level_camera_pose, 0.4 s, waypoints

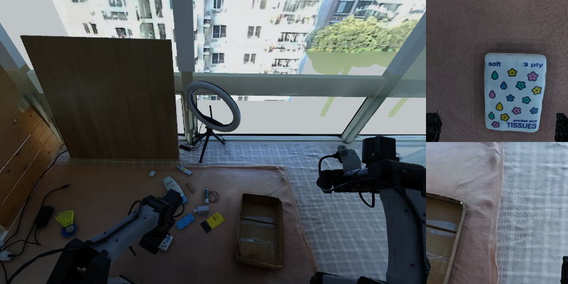R 413 581 372, -3 88 48, 100 1 6, 94. L -180 833 275, -18 98 1, 40 6 91, 83. Camera 902, 3 73 68, 100 -3 0
R603645343497588548600501506094 L455708319482598501540506591083

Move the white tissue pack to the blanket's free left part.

L456720322484599506540500591082
